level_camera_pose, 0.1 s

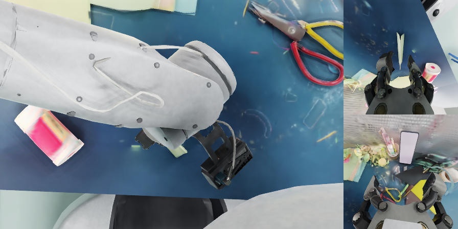R 440 652 319, -11 57 81, 99 1 13, 121. L 102 787 70, 5 100 -5, -72 0 -70, 37. Camera 838, 15 98 11, 99 -15 0
R610663330489557581599501513121 L525697268505600495428500430037

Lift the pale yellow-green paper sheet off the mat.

L526689268505600495428500430055
